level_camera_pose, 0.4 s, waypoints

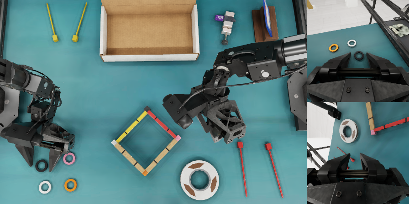R 140 673 67, 3 84 -55, -43 50 75, 29. L -298 752 -6, -20 50 -84, -97 0 23, 50. Camera 766, 0 98 21, 100 0 0
R535668267503584445457550575029 L426688249480550416403500523050

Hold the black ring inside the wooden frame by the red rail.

R545670266503578438421540547030
